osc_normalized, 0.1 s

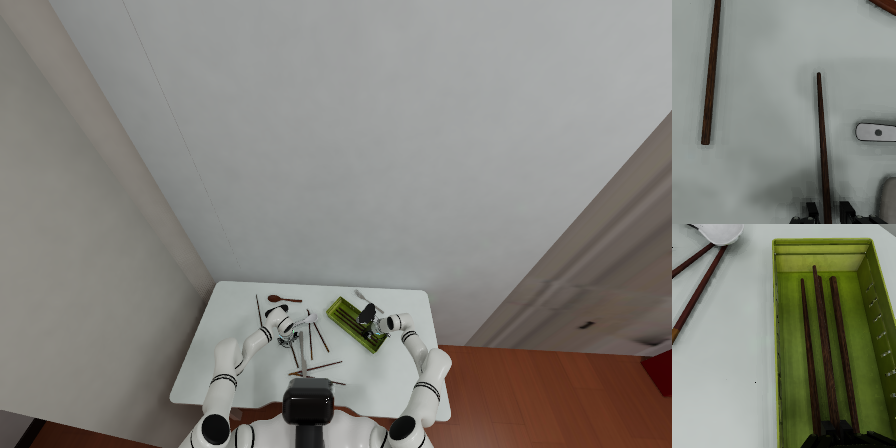R 459 -189 30, 26 30 -92, 77 -64 1, 6. L 419 160 18, 16 6 -99, 40 -92 1, 22. Camera -73 -64 1306, 70 1 -72, 1 -100 0

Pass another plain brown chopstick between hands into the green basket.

[-0.004, -0.002, -0.007, 0.000, 0.007, 0.008, 0.40, 0.005, -0.002, -0.011, -0.002, -0.009, 0.002, 0.60]
